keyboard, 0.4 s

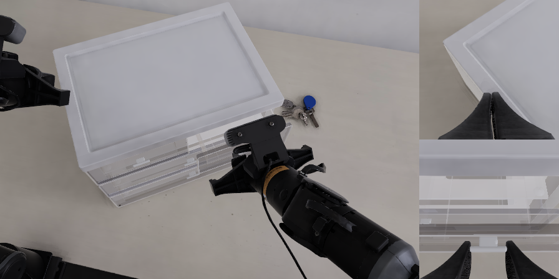R 63 531 233, -24 73 64, 93 0 36, 28. L -253 426 314, 20 77 61, 95 -1 -31, 0. Camera 708, 0 89 45, 100 0 0

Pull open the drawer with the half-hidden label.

R> d20 s52 k1 l1 x11
